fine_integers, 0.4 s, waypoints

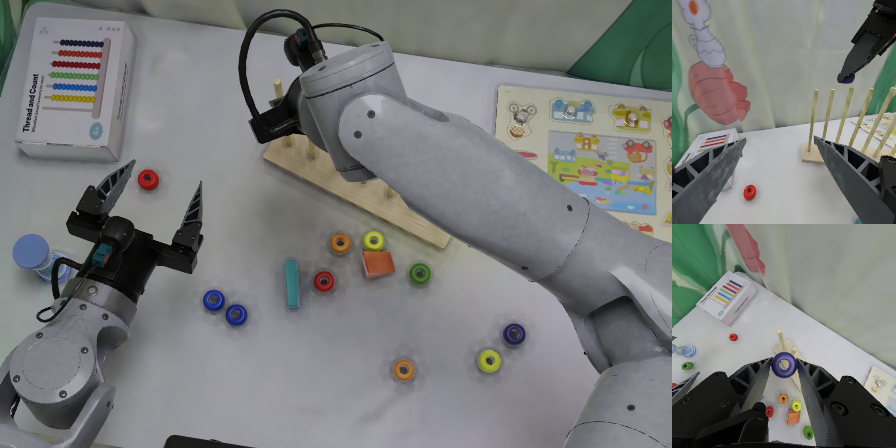R 456 56 255, 40 29 -87, 57 -82 -1, 27. L 359 199 199, 96 -14 -26, -15 -99 -3, 78. Camera 81 -39 1092, 28 4 -96, 16 -99 0
45599,5628,25470,-27629,-8609,-7279,2744,35949,19943,19918,24316,-2120,18647,7840

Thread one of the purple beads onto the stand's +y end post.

47694,8076,25342,-27596,-8725,-7338,0,35948,19943,19917,24316,-2121,18647,7840
